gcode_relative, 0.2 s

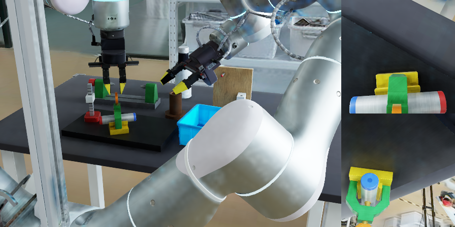R 555 -57 165, -57 64 -51, -74 -67 -1, 83. L 498 97 153, -1 1 -100, -43 90 1, 27. Camera -563 -394 560, 88 27 -39, 29 -96 -1

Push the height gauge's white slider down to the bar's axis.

T1 G91 G1 X-0.8 Y11.0 Z0.3 A4.0 B-3.2 C1.4 S45.8
T2 G91 G1 X12.0 Y31.9 Z22.5 A-0.2 B-0.3 C16.0 S28.1
